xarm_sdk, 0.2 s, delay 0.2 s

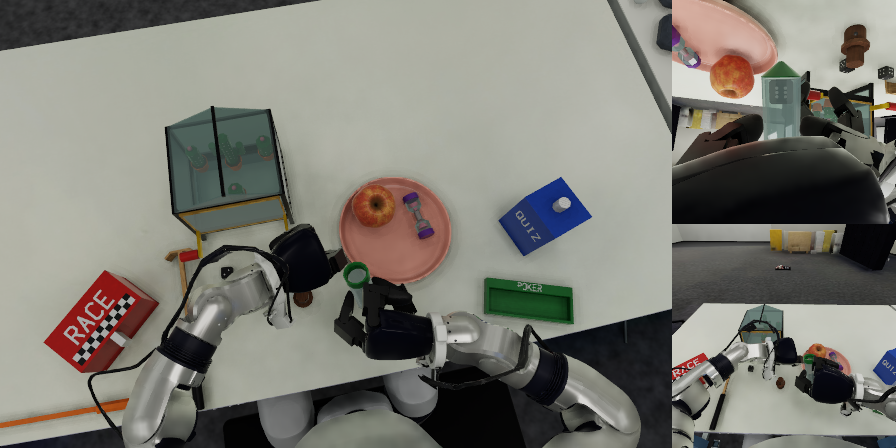R 268 -46 132, 83 19 -53, -27 96 -7, 33, tips -20 63 131, -21 101 125, -47 35 52. L 343 26 71, 31 -3 -95, -4 -100 2, 36, tips 21 62 133, 18 100 131, 49 36 55. Camera 181 6 755, 30 -5 -95, -18 -98 0
right.set_servo_cartesian([267.7, -45.5, 132.2, -172.4, 57.9, -157.9])
right.set_gripper_position(289)
right.move_thumb(-19.8, 62.8, 131.0)
right.move_index(-20.6, 101.4, 124.6)
right.move_middle(-47.4, 34.8, 52.2)
left.set_servo_cartesian([343.2, 26.2, 70.6, 179.0, -17.9, -1.8])
left.set_gripper_position(313)
left.move_thumb(21.0, 61.7, 132.6)
left.move_index(18.1, 100.4, 130.6)
left.move_middle(49.1, 36.2, 55.3)

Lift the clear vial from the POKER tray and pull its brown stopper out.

right.set_servo_cartesian([267.8, -45.6, 132.1, -172.4, 57.9, -157.9])
right.set_gripper_position(0)
right.move_thumb(-19.8, 63.4, 130.8)
right.move_index(-20.6, 101.6, 124.7)
left.set_servo_cartesian([331.6, 28.9, 66.1, 179.3, -20.7, -4.8])
left.set_gripper_position(371)
left.move_thumb(20.9, 62.5, 132.4)
left.move_index(17.8, 99.6, 130.3)
left.move_middle(49.1, 36.2, 55.2)
